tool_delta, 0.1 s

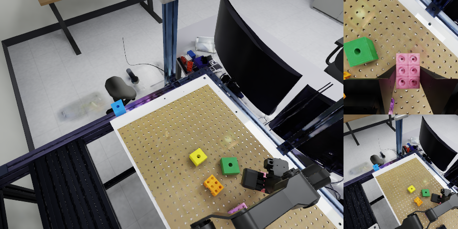R 329 700 133, 10 95 31, 96 -1 -28, 36. Camera 754, 0 86 51, 100 0 0

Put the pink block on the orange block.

R495458489508498473464
